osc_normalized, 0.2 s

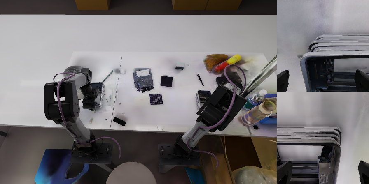R 212 -425 63, 1 -1 -100, -100 0 -1, 83. L 267 261 51, -3 -1 -100, 100 0 -3, 83. Camera -172 -29 879, 53 2 -84, 2 -100 -1

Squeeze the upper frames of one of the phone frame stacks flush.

[-0.002, 0.000, -0.006, 0.005, 0.000, -0.001, -0.76, -0.006, 0.001, -0.011, 0.010, -0.005, 0.001, -0.75]
